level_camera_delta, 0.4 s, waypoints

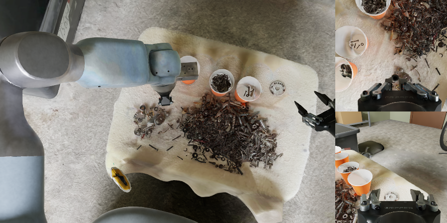R 406 1166 366, -39 50 77, 89 -1 46, 66. L -6 1206 372, 3 100 1, 10 1 -100, 16. Camera 1302, 0 96 27, 100 0 0

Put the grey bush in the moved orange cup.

R496498498500499500500 L500464599508446496493
